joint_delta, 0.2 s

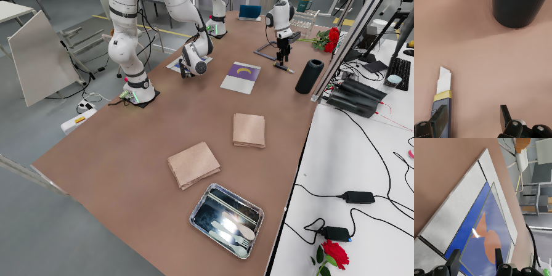R joints 32 21 11 -149 78 120 105, 106 -140 52, -67 58 -47, -34 32 88, 45. L joints -25 45 -4 -92 23 158 -32, 706 177 83, 40 -9 -91, -23 -97 0, 65. Camera 819 -1102 767, -30 51 -80, 87 50 -1

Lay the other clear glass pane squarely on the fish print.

R501487504498508499504541 L500500500500500500500501
